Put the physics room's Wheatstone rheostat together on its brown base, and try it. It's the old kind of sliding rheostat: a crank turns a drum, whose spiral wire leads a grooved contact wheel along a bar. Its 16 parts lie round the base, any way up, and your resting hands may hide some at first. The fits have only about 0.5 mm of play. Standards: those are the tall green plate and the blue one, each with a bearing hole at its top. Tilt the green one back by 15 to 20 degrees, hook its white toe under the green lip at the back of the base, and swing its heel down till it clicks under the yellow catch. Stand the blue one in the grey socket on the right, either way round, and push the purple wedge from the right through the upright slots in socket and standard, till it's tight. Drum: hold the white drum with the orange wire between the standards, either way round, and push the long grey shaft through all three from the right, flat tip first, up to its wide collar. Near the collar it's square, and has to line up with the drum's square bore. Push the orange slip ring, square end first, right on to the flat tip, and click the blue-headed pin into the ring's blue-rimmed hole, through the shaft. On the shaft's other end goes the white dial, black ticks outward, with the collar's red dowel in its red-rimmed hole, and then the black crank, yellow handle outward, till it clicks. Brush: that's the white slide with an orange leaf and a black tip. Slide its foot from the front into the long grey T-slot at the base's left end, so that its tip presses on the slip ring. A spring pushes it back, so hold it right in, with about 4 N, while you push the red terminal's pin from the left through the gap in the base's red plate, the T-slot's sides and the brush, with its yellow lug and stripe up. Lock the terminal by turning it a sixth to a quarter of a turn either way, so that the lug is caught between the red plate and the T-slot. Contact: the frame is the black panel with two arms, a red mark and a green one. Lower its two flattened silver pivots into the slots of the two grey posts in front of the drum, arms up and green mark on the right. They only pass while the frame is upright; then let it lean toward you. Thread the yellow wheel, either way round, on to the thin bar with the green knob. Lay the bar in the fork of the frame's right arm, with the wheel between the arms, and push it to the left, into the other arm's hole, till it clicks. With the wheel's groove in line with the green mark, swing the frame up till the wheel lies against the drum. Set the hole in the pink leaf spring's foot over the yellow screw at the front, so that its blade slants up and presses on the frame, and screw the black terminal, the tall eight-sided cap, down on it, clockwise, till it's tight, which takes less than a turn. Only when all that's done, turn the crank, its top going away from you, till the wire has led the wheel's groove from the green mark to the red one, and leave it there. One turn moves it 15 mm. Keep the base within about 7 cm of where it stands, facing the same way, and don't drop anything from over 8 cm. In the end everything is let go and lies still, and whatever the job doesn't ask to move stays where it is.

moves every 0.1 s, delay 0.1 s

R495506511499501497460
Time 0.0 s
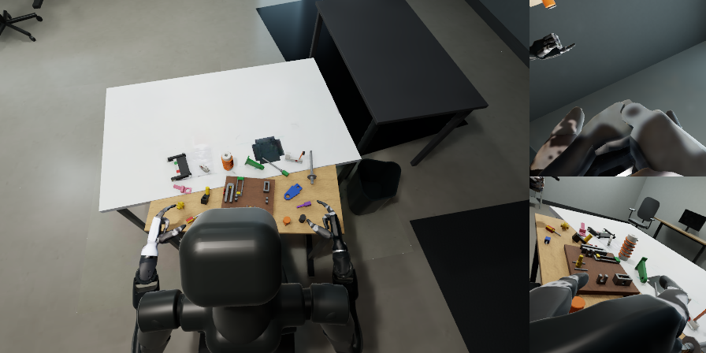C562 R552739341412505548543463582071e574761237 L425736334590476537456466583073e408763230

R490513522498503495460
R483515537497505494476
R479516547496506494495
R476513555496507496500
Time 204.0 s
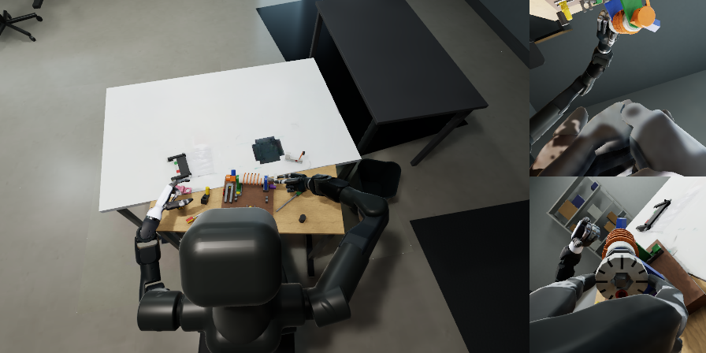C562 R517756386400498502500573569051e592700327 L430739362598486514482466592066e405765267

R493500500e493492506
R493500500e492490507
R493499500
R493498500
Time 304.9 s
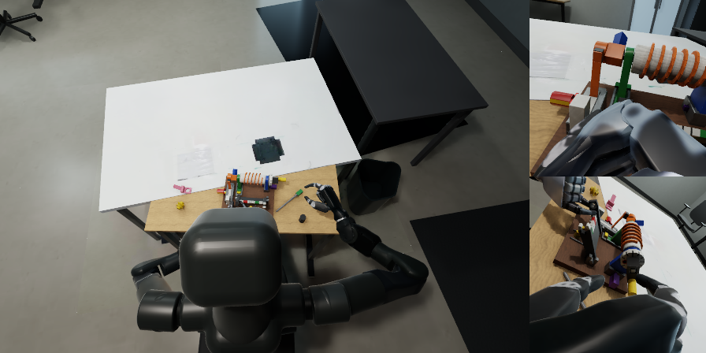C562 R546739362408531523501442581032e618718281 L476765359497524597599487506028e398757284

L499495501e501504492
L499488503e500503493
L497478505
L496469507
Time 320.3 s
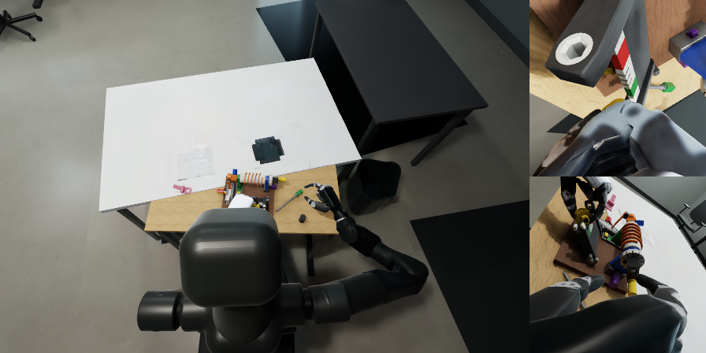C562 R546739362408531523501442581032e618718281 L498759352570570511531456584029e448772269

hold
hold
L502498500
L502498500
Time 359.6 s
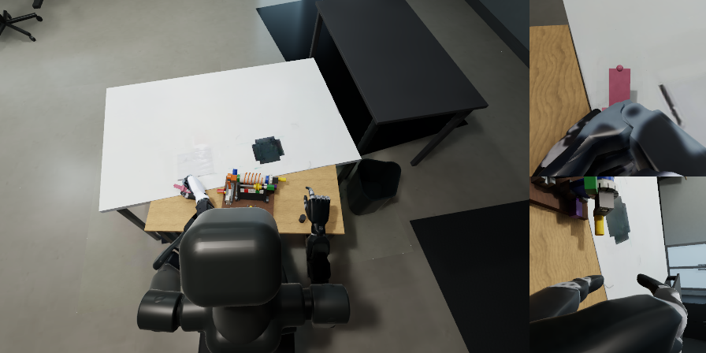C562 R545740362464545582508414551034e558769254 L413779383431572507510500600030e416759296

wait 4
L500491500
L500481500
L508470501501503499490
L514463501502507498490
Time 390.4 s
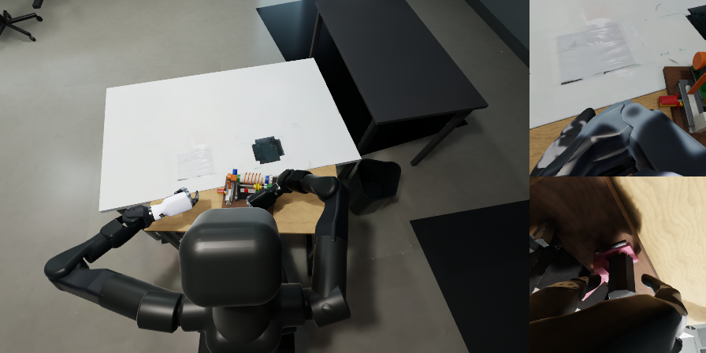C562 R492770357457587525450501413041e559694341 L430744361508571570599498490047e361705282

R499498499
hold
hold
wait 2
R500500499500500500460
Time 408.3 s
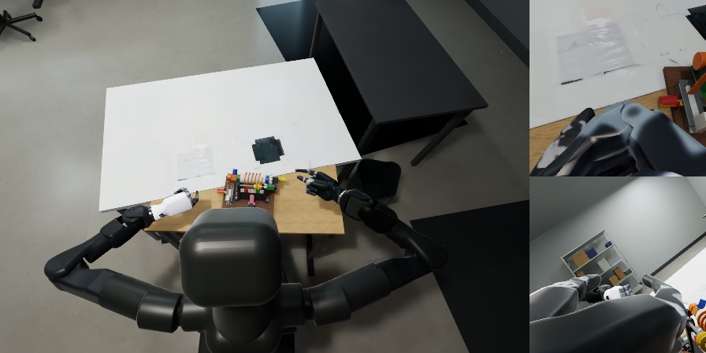C562 R534698362407470522501558582042e621694291 L430744361508571570599498490048e361705282

R501498501
hold
hold
R506524507490505499500
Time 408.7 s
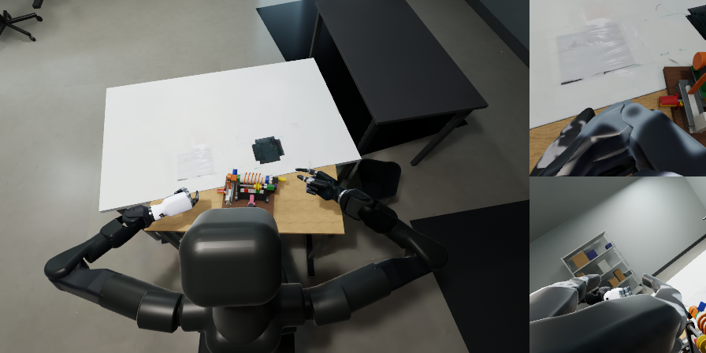C562 R534698362407470522501557582042e621695291 L430744361508571570599498490048e361705282

R511547513480509497500
R510563515478510494500
R505567514479508492500e491505519
R499569512481506490500e488505525
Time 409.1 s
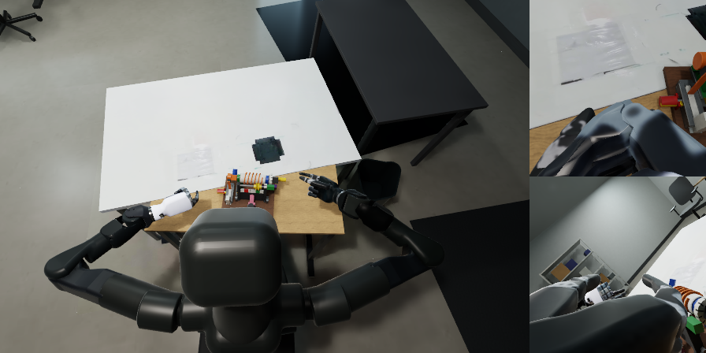C562 R539719368410486541516577562042e619697295 L430744361508571570599498490048e361705282

R497565513484504488500
R491562514488501485500
R487564514489499483500
R480563513492495480500e467511545
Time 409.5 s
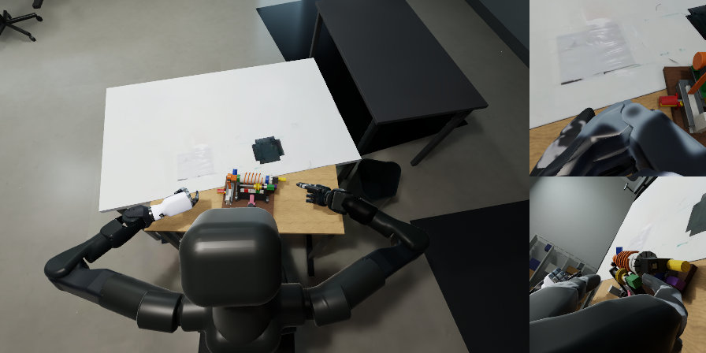C562 R540746373413513548537581545042e612701306 L430744361508571570599498490048e361705282

R476559516496493478500e461506548
R474543518500491479500
R473529520503491482500
R474519515504492487500
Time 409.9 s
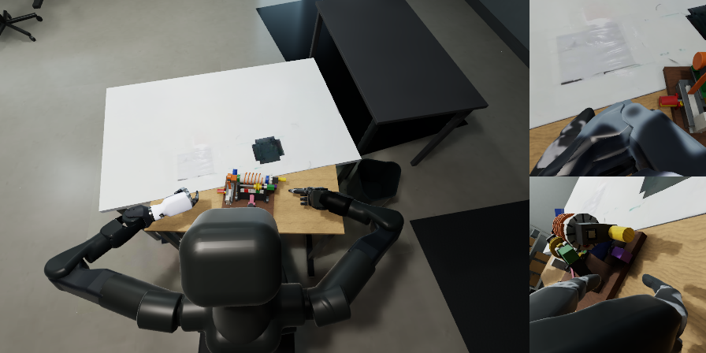C562 R535765380417539541556568547042e600704319 L430744361508571570599498490048e361705282

R477516510503493490500e471494526
R485509504501496495500e482490517
R492500504501498498500
R495496503
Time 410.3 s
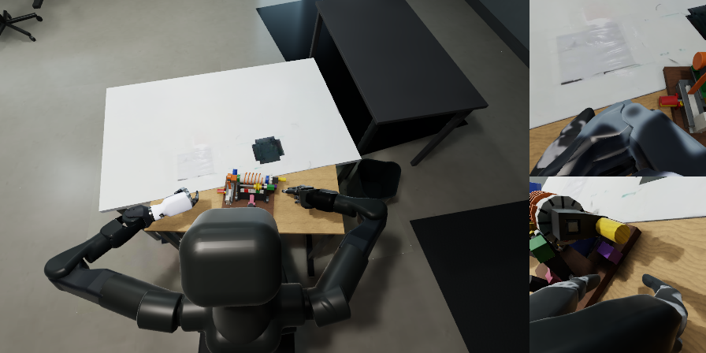C562 R529769382419546537559562552042e592704325 L430744361508571570599498490048e361705282

R498499501
hold
hold
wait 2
R492505504501499498460
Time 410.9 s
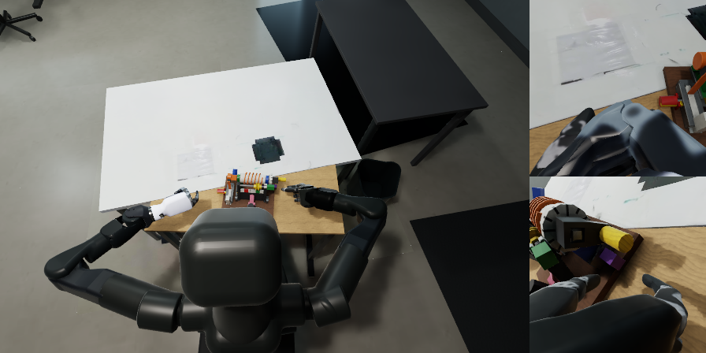C562 R529769382419546537559561552043e591704326 L430744361508571570599498490048e361705282

R486511509501498497460
R481512509501498497477
R482511508e477494516
R485509505e480489515
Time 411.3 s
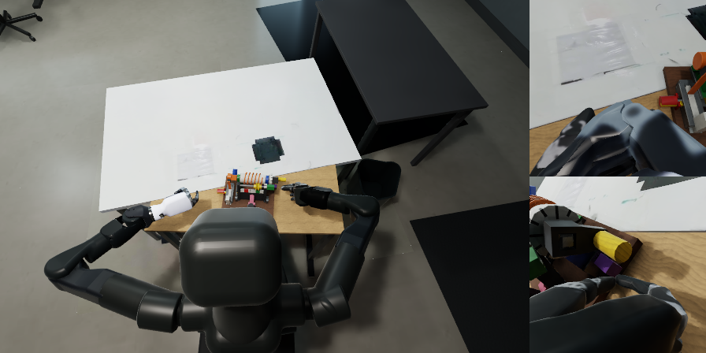C562 R524773385420547537560560553000e586705329 L430744361508571570599498490048e361705282

R488504507
R493499506
R496499502
hold
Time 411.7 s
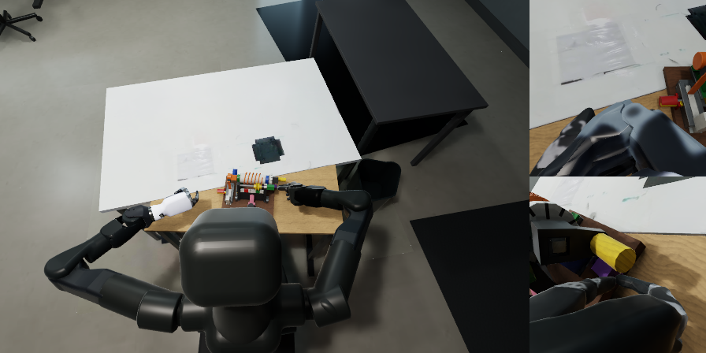C562 R522774386420548537560559554000e582703332 L430744361508571570599498490048e361705282

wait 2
R498500501
R496500501
R494500500
R493500500e490488508
R492500500e488485509
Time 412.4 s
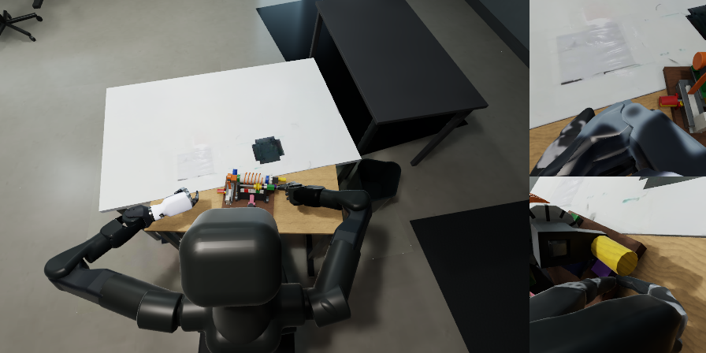C562 R521775387421548538561559553000e580702333 L430744361508571570599498490048e361705282

R500500500500500500500
R500500500
hold
hold
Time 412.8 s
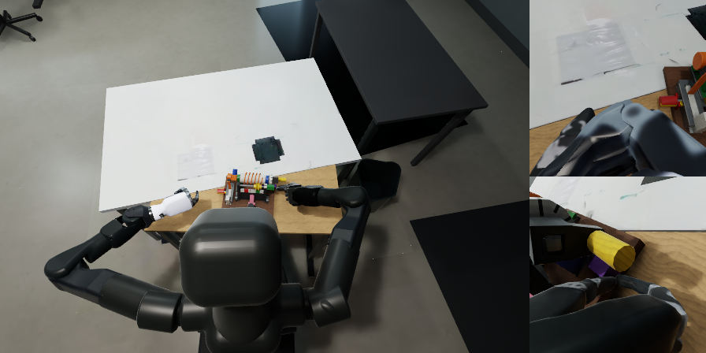C562 R521776386421549538561559553000e579700334 L430744361508571570599498490048e361705282

R496498500501499500500
R493496501501498500500
R491496500
R489496499
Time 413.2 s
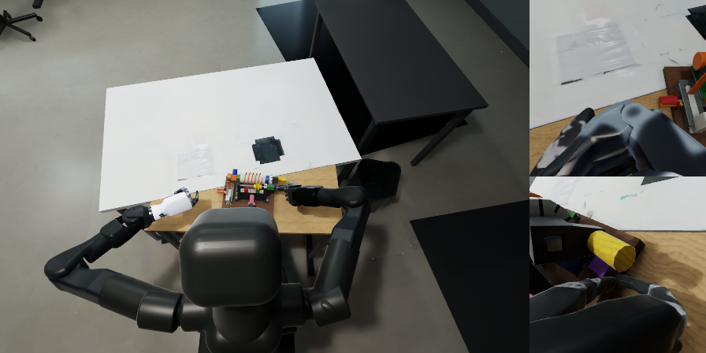C562 R521776386421549538562558553000e578699335 L430744361508571570599498490048e361705282

R489496500e491493505
R490497499e492493505
R490496500
R490496500
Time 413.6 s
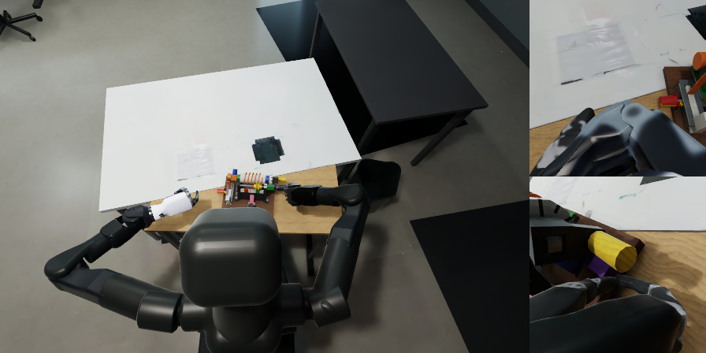C562 R521776386422550538563558552000e577698335 L430744361508571570599498490049e361705282

R490497499
R490497499
R490497499
R490497499
R499497499501498502531
R508497498501498502531
R516498493503494500520
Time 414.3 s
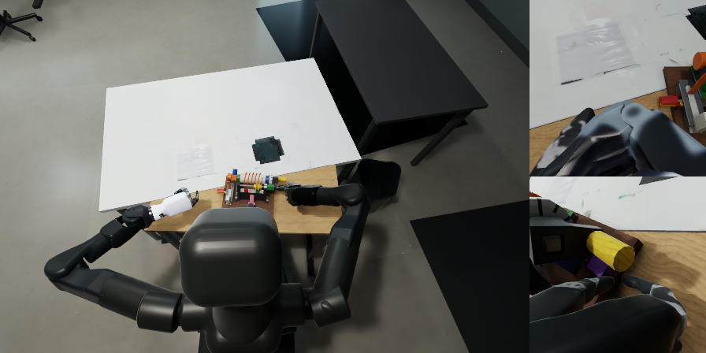C562 R523776387422550538562557553023e579697335 L430744361508571570599498490049e361705282

R520501487505489499505
R520504484508485496500
R522507483511484493500
R518503485513484493500
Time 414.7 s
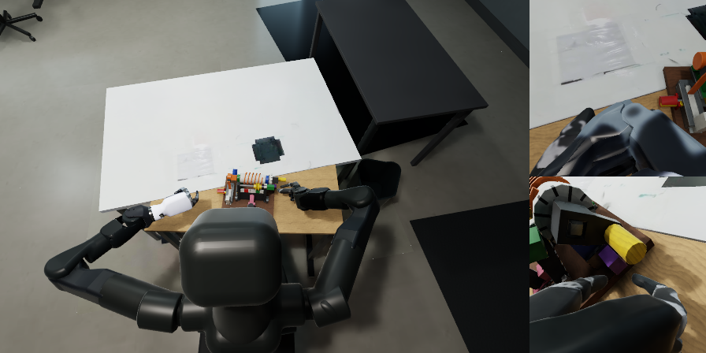C562 R524773383416547526549546574025e585696332 L430744361508571570599498490049e361705282

R515498487514484494500
R521491496517486494500
R527486502518488493500
R540478515517493493500
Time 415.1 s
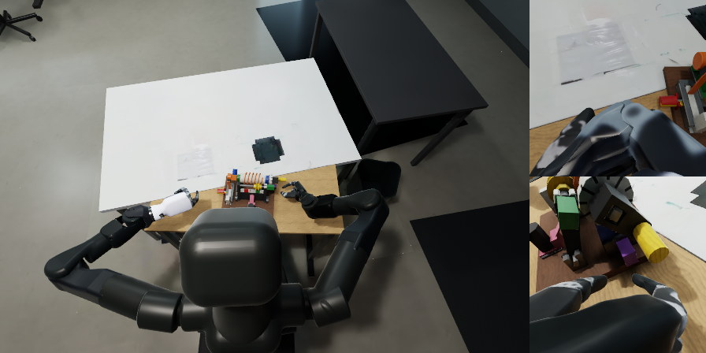C562 R527769381414547517531522592025e591694328 L430744361508571570599498490049e361705282

R550471526515496495500
R555465535513499498500e528486477
R557460540511501500500e527489477
R544461535510500508500
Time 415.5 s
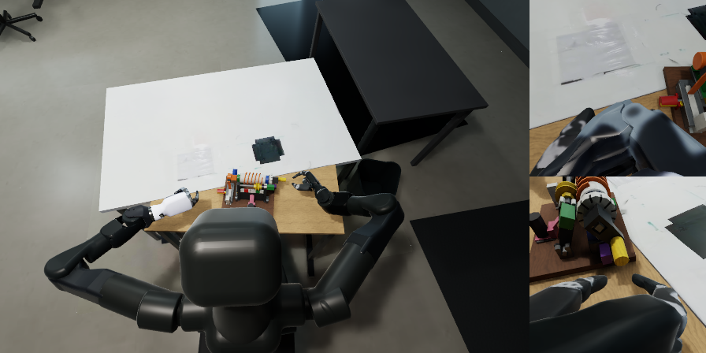C562 R540756391412545517523506597025e599691323 L430744361508571570599498490049e361705282

R532464530510497514500
R511482514509494515500
R495499503507493514500e504538491
R484516490505492513500e501549489
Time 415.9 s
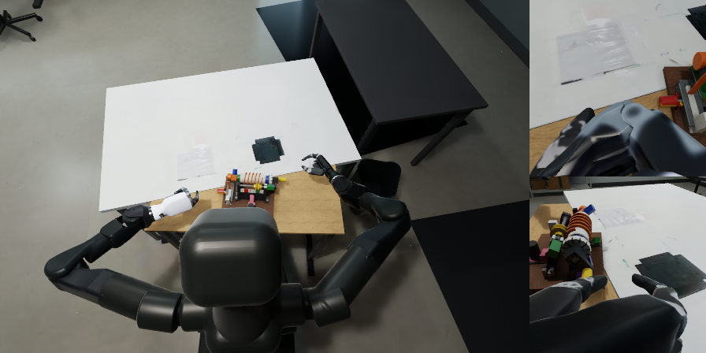C562 R544742399404524513513496599025e602696318 L430744361508571570599498490049e361705282

R482526484504494514500
R484535480502496512500
R486537479501498511500
R486537481500500509500
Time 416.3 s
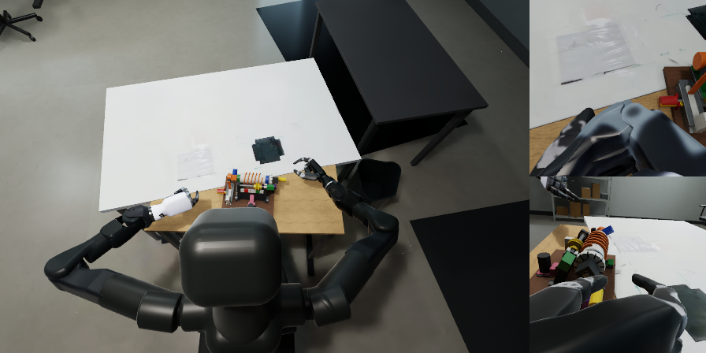C562 R536747394400506504504488599025e601715313 L430744361508571570599498490049e361705282

R487538483499501507500
R488532489498501505500
R489526494498501503500
R494516497e491519493
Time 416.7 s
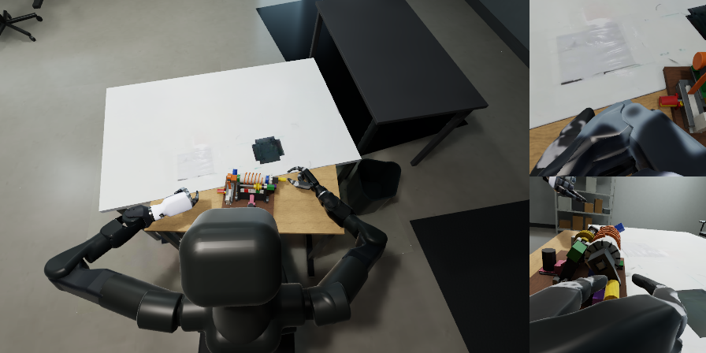C562 R531756390400500504504488599025e597729308 L430744361508571570599498490049e361705282

R498508499e496511494
R503506500
R504507499
R504506500
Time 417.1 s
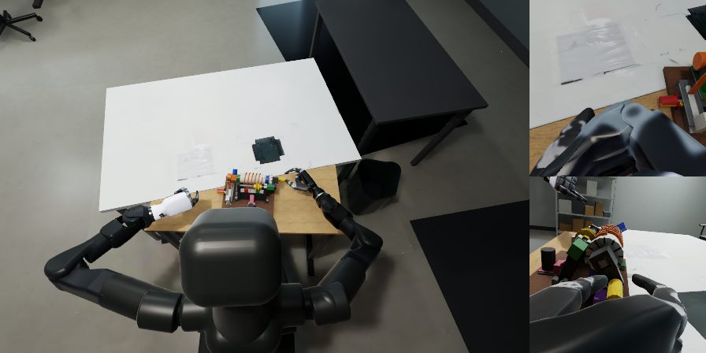C562 R529757389400498504504487599025e595733307 L430744361508571570599498490049e361705282

R504505500
R503504500
R502502500
hold
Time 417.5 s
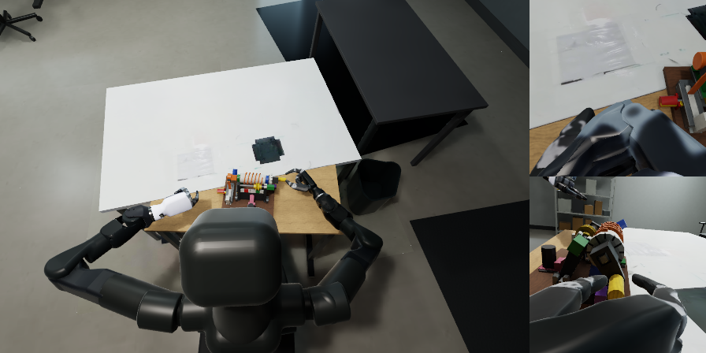C562 R530758389400499504504488599025e595733307 L430744361508571570599498490049e361705282

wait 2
R495506501499500500500
R490512501498500499500
R488513502
R488510502e486518496
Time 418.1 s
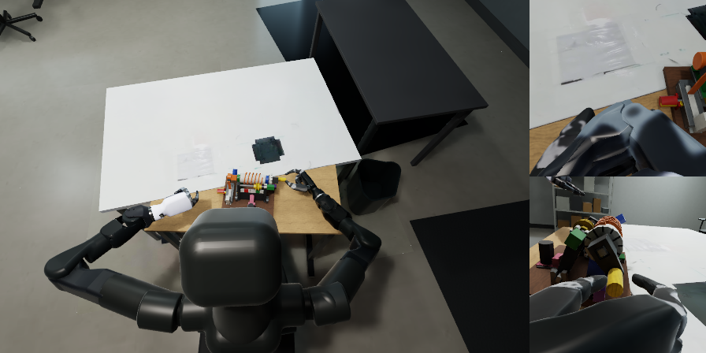C562 R528761390400500505505489599025e593735307 L430744361508571570599498490049e361705282

R492505501e489515495
R496502500
R499503498
R499501500
